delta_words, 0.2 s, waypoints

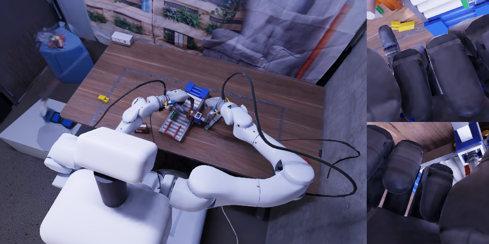R 119 1060 679, -11 99 -3, -12 -5 -99, 60, tips -58 -129 242, -53 -202 242, -19 -136 143, 4 -133 146, 21 -137 140. L 33 1085 725, 31 95 -1, 43 -13 89, 20, tips -79 150 215, -78 179 215, -35 142 113, -14 142 110, 7 145 107. Camera 1221, 0 86 51, 100 0 0

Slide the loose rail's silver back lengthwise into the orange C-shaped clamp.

R right 18 down 16 away 1 tipaway 1 ccw 8 tipright 3 close 7t501498500i500500500m500500500 L right 0 tipaway 0 open 3t500501500i500499500m500500500
